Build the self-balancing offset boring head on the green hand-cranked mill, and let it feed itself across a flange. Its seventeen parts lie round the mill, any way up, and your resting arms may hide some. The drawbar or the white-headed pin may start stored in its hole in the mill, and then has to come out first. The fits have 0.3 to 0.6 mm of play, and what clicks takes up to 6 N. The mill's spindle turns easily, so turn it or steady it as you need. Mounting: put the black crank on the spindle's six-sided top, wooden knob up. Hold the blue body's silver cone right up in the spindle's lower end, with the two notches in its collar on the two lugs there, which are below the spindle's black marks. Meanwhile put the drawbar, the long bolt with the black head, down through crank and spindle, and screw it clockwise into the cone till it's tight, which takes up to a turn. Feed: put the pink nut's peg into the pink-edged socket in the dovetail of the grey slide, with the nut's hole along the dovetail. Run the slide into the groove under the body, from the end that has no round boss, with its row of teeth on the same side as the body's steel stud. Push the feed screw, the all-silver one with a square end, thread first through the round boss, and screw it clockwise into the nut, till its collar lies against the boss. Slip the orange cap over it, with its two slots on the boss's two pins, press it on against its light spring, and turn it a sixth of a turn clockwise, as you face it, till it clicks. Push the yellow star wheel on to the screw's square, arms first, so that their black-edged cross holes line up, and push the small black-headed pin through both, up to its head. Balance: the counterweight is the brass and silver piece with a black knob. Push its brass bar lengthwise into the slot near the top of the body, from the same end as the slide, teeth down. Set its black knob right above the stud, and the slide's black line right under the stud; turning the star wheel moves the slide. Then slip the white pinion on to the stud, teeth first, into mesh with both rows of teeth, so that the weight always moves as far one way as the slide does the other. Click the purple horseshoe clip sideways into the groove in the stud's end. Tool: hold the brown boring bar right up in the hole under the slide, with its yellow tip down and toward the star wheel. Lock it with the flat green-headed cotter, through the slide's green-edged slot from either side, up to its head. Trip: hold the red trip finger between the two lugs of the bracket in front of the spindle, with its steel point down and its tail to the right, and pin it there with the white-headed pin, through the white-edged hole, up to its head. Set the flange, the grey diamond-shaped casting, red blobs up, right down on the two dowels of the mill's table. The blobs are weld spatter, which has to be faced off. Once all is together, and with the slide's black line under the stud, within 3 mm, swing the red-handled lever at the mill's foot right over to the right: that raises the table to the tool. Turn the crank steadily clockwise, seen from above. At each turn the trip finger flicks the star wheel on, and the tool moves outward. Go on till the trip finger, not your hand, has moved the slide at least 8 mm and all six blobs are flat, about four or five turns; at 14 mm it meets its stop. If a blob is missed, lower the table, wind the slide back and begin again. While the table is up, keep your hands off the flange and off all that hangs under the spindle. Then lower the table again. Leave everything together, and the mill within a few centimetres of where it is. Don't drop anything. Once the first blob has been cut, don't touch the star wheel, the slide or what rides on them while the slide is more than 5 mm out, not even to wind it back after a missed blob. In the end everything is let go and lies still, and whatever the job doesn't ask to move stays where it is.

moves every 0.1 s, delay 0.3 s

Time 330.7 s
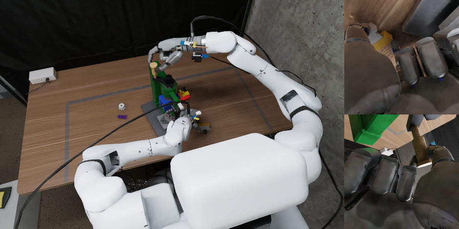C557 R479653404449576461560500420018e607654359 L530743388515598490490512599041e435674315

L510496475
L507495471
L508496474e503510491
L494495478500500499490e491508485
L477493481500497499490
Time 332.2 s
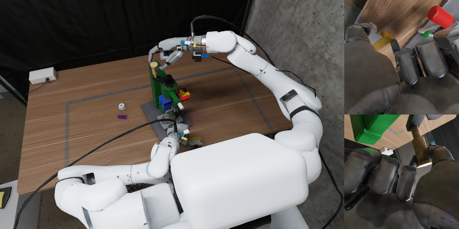C557 R479653405448576461560500420018e607654359 L512732362516598493484509598041e417674296

R502501503 L473485498501498500490
R502501504 L464479502503496500490
R502501503 L477485502503497500490e487489478
R501501503 L477485503502497500490e488489478
R501501503 L473483502501497499490
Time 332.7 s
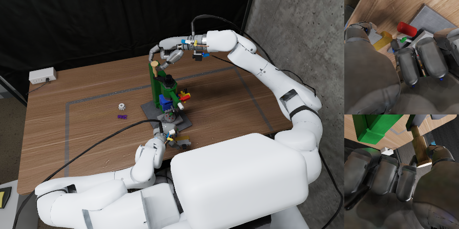C557 R480653406449576461560500420018e607654359 L498726360517599496479507598041e407668284

R501501503 L464478506503496500490
R501501502 L475482507504497501490
R501501502 L478481510503498501490
L476479511502498500490
L468473518504497501490
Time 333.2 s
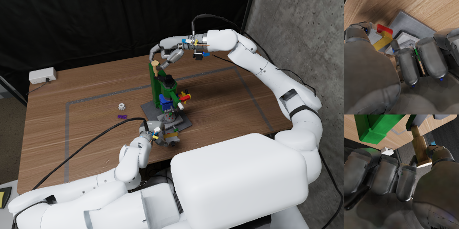C557 R480653407449576461560500420018e607653359 L485719361517599499474505597041e400658274

L477478516504498501490
L480478519503498501490
L480476522503498500490e496487497
L474470528504497501490e496485497
L480479521503497502490
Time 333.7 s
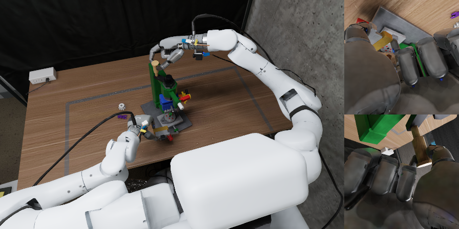C557 R480653407449576461560500420018e607653359 L476713364518598499471506596041e396648270

L482480521503498501490
L483478524502498500490
L477473530504497502490
L483478524504498501490
L491482519502499500490
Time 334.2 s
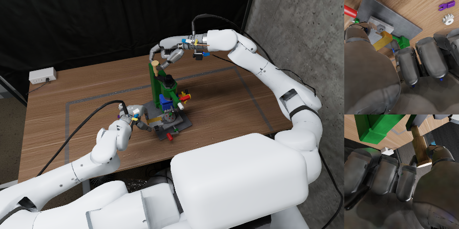C557 R480653407449576461560500420018e607653359 L468704373518598501468505595041e395643270

L493484519502498501490
L495483520502498501490e503511511
L497487515e503510508
L501492510
L504496507
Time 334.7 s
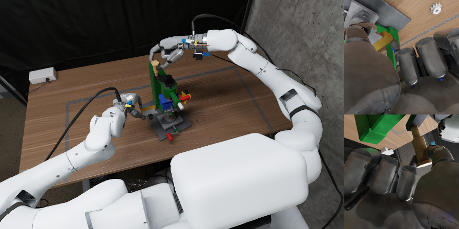C557 R480653407449576461560500420018e607653359 L463696382516599504466502594041e395643274

L507497505
L506498505
L506498505
L506498505
L504498504
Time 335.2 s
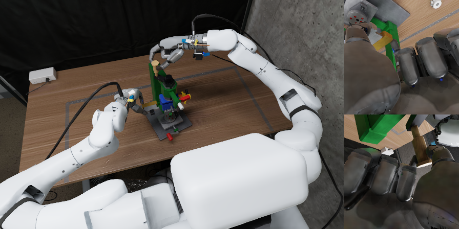C557 R480653407449576461560500420018e607653359 L466694384517598504465502594041e396647278

L501498503e502506500
L498498502e501505498
L498498502
L498498502
L498497503
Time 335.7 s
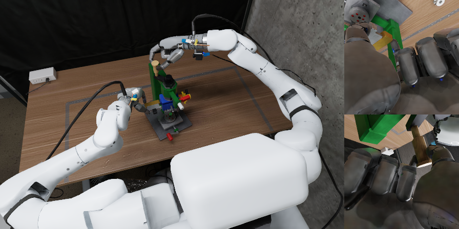C557 R480653407449576461560500420018e607653359 L467694385517598504465502594041e397649280

L498498502
L498498502
L498498502
L498497503
L498497503
L498498502
L499498502
L499498502
L501497504
R501500501 L504496506501501500490
L505496507
L503498506
L504498505500501500490
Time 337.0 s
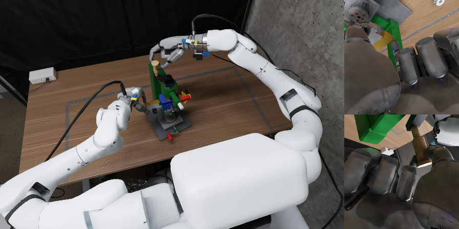C557 R480653407449576461560500420018e607653359 L468694386517598505466501594041e398651281

L505498504
L505498504
L503498503
L503498502
L503498502
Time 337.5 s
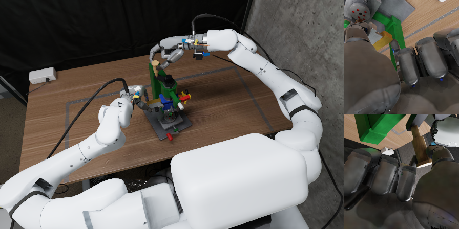C557 R480653407449576461560500420018e607653359 L470694387517599504466502594041e398652284

L503498502
L503498502
L503498501
L503498501
L503498501
L500498502501502499490
L498499502
L498498502
L499498501
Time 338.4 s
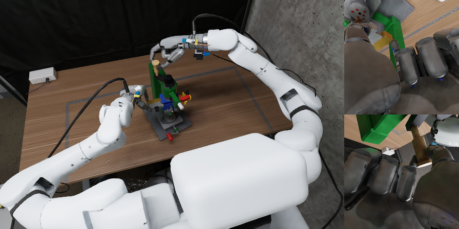C557 R480653407449576461560500420018e607653359 L470694388517598504467502594041e399652284

L499498501
L499498501
L499498501
L500498501
L500498501
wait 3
L500499502500503501490
L501499504500505501490
L503499504500504500490
L500500500500500500490
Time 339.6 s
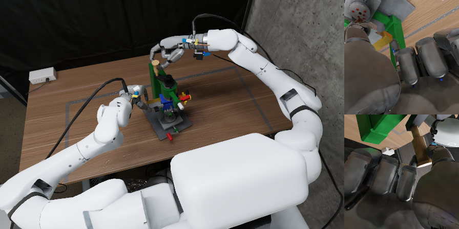C557 R480653407449576461560500420018e607653359 L469694388517598504469501595041e398651282

L500500500
hold
hold
hold
L502501500500502500490
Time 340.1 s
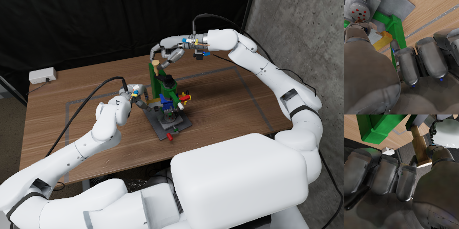C557 R480653407449576461560500420018e607653359 L469694388517599503471502596041e398650282

L503501499500503499490
L505501500
L507500500
L510500500
L500500500500500500490
R499500498
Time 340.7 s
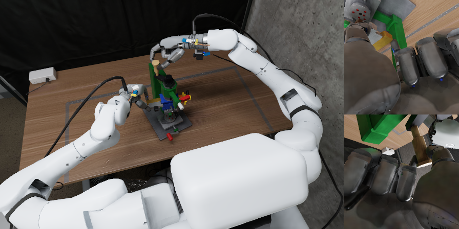C557 R480653407449576461560500420018e607653359 L469694389517599503472502596041e397650282

R498500498
R499500498
R499500498
hold
L500500500
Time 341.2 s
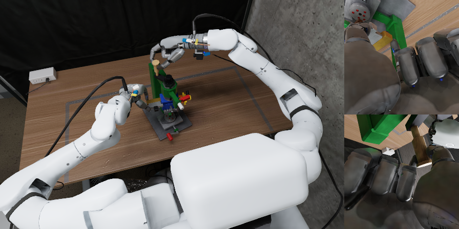C557 R480653407449576461560500420018e607653359 L469694389517599503472502596041e398650282

L498500500
L499500499
L499499498
L499499498
hold
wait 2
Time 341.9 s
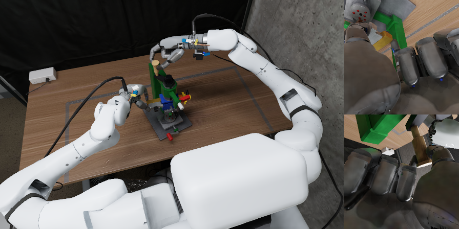C557 R480653407449576461560500420018e607653359 L469694388517599503473502596041e397649281

L501500500
L503500501
L505500502
L506500502
L500500500
L500500500500500500490
